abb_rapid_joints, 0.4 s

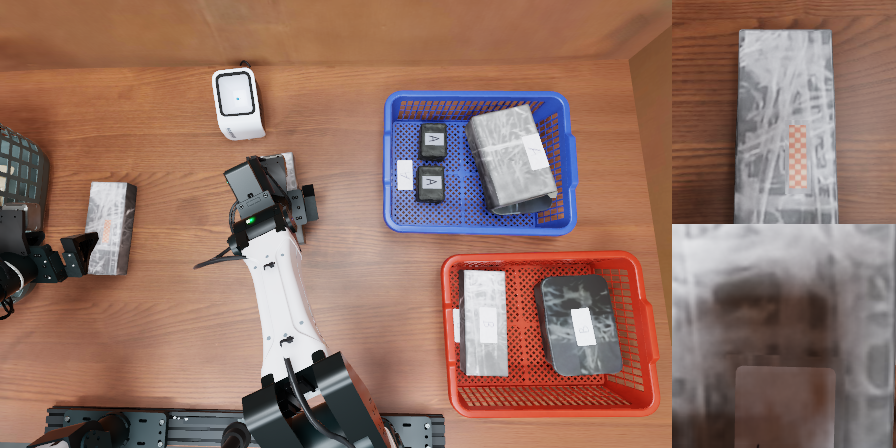R joints 24 123 85 -33 5 16, 441 -57 25, 37 8 -93, 16 -99 -2, 97. L joints 15 84 53 -27 7 12, 356 310 122, 56 -1 -83, -2 -100 0, 97. Camera 305 -196 699, 13 4 -99, 1 -100 -4
T_ROB_R: MoveAbsJ [24.4,123.3,84.7,-32.7,4.8,15.9], vmax, fine, tool0;
T_ROB_R: g_MoveTo 96.6;
T_ROB_L: MoveAbsJ [15.0,84.2,53.0,-26.6,6.9,12.0], vmax, fine, tool0;
T_ROB_L: g_MoveTo 96.6;

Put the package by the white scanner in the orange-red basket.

T_ROB_R: MoveAbsJ [24.6,124.0,85.5,-33.6,5.6,15.6], vmax, fine, tool0;
T_ROB_R: g_MoveTo 97.4;
T_ROB_L: g_MoveTo 97.2;
